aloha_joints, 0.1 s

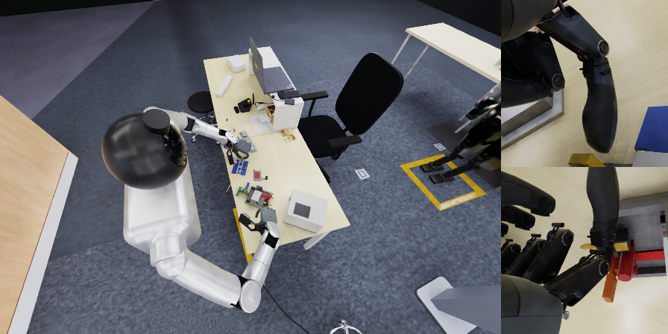R joints -42 -34 67 -82 30 26 -29, 322 -159 71, -31 13 -94, 39 92 0, 37, tips 22 90 50, 6 151 132, -22 87 78, -43 102 82, -63 120 75. L joints -28 37 -50 -73 -44 -14 -12, 392 294 19, 0 0 -100, -84 54 0, 16, tips 20 -60 64, 14 -128 133, -18 -101 59, -38 -117 63, -56 -130 67. Camera 177 -462 1081, 19 52 -83, 94 -34 0
[-0.483, 0.647, -0.878, -1.266, -0.774, -0.240, -0.206, 0.15, 0.020, -0.060, 0.064, 0.014, -0.128, 0.133, -0.018, -0.101, 0.059, -0.038, -0.117, 0.063, -0.056, -0.130, 0.067, -0.737, -0.591, 1.177, -1.436, 0.527, 0.450, -0.503, 0.36, 0.022, 0.090, 0.050, 0.006, 0.151, 0.132, -0.022, 0.087, 0.078, -0.043, 0.102, 0.082, -0.063, 0.120, 0.075]

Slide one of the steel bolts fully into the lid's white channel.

[-0.486, 0.646, -0.878, -1.260, -0.774, -0.239, -0.209, 0.24, 0.020, -0.061, 0.065, 0.014, -0.129, 0.133, -0.018, -0.101, 0.059, -0.038, -0.117, 0.063, -0.056, -0.130, 0.067, -0.737, -0.591, 1.177, -1.436, 0.527, 0.450, -0.503, 0.39, 0.022, 0.090, 0.050, 0.006, 0.151, 0.132, -0.022, 0.086, 0.078, -0.043, 0.102, 0.082, -0.063, 0.120, 0.075]
